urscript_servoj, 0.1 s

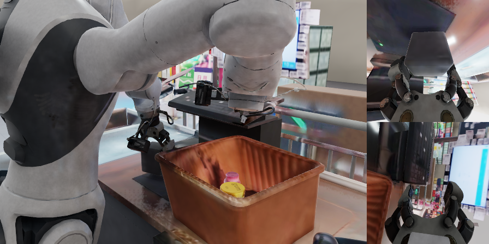R joints -84 21 72 -131 -84 14 -4, 429 -203 314, 73 64 -24, 23 10 97, 82. L joints -36 -88 45 -115 50 -36 -33, 322 56 91, 25 8 -96, -29 96 0, 95. Camera -317 -750 483, 66 70 -27, 72 -69 -1
servoj([-1.4624, 0.3578, 1.2507, -2.2854, -1.4675, 0.2438, -0.0732]) # right
rq_move(81) # right
servoj([-0.6246, -1.5318, 0.7880, -2.0020, 0.8739, -0.6357, -0.5712]) # left
rq_move(55) # left

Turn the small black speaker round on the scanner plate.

rq_move(79) # right
servoj([-0.6241, -1.5299, 0.7869, -2.0050, 0.6842, -0.5769, -0.6799]) # left
rq_move(142) # left
